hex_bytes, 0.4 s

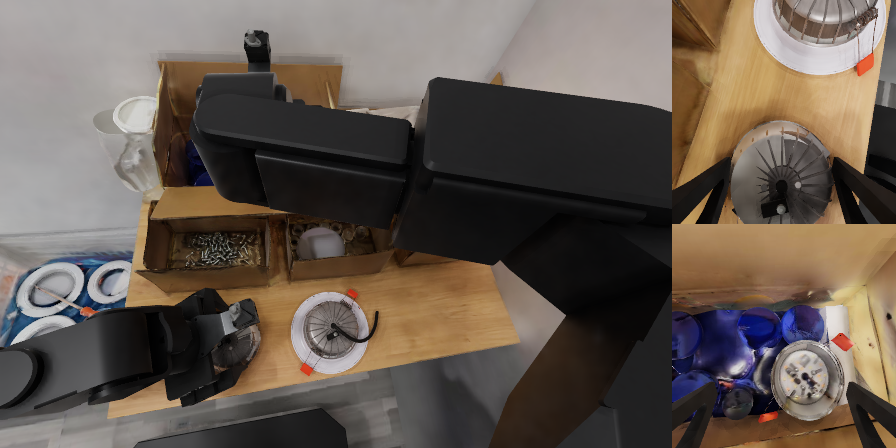R -45 334 323, 6 82 57, 99 -11 6, 99. L -85 477 70, 47 86 21, 38 2 -93, 77. Camera 503, 12 86 50, 99 -14 0

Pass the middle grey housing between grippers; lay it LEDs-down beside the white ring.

7F37E78087F98077F20018028057FB7F97FD7FBA0D
